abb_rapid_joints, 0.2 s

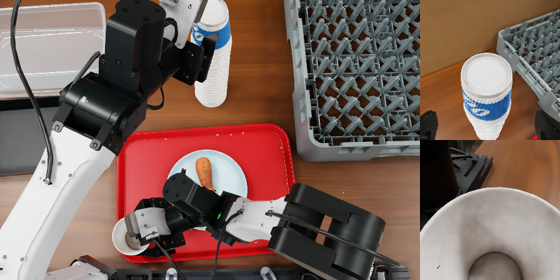R joints 64 112 43 33 -37 -25, 100 181 71, -26 85 -46, 96 29 0, 70. L joints -26 83 87 -33 2 2, 393 49 369, 75 -43 -50, -49 -87 0, 73. Camera 36 30 910, 31 -1 -95, -2 -100 0
T_ROB_R: MoveAbsJ [63.5,111.6,42.9,33.4,-37.3,-25.0], vmax, fine, tool0;
T_ROB_R: g_MoveTo 70.0;
T_ROB_L: MoveAbsJ [-26.4,83.2,86.9,-33.1,2.0,1.5], vmax, fine, tool0;
T_ROB_L: g_MoveTo 73.0;

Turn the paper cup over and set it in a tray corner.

T_ROB_R: MoveAbsJ [63.5,114.6,42.1,36.2,-37.5,-24.8], vmax, fine, tool0;
T_ROB_R: g_MoveTo 68.3;
T_ROB_L: g_MoveTo 74.2;
